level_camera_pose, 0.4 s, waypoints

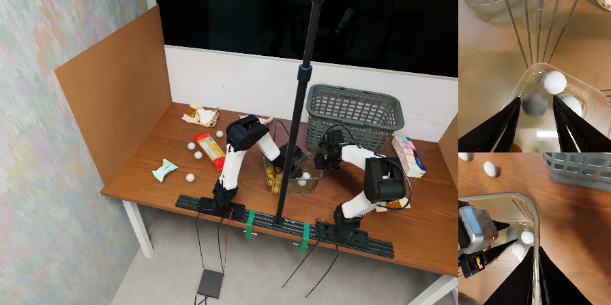R 413 900 899, -13 85 52, 99 13 3, 7. L 330 977 927, 58 74 34, 53 -2 -85, 46. Camera 1022, 0 68 74, 100 0 0
R603725475487585552599513503007 L583744482558574534553498415046

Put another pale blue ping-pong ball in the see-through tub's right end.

R603726474488585550599513502000 L573726481558574534553497415047
